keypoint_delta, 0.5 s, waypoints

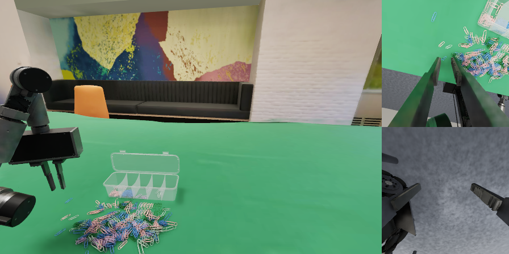R 378 965 53, 5 99 10, 100 -6 5, 92. L -401 328 413, 0 100 -1, 97 0 25, 19. Base. Head 0 19. Camera 467, 0 33 95, 100 0 0

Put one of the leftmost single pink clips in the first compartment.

R500500500500500500500500500 L500500500496500499504500501 B523489500
